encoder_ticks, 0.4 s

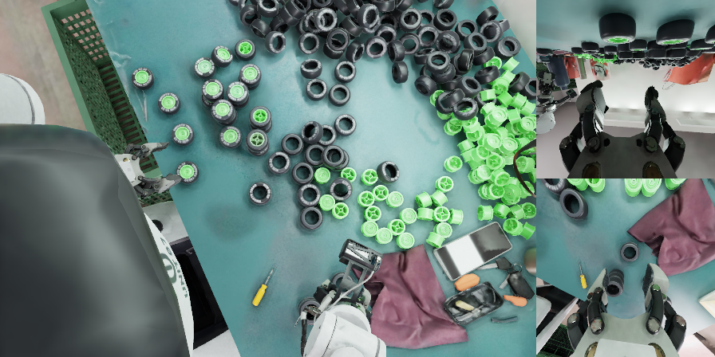R joints -69 -48 49 -118 -53 9 78, 341 -146 103, 26 21 -94, 64 -77 1, 61. L joints 155 -96 -93 -113 -83 9 -30, 137 237 102, 92 -8 -38, 9 100 0, 67. Camera 227 -46 1029, 8 18 -98, 91 -43 0
1263,1503,2610,710,1449,2150,2939,61,3810,961,989,768,1105,2152,1704,67

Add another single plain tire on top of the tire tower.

1304,1490,2553,791,1456,2144,2880,62,3810,961,989,768,1105,2152,1704,67
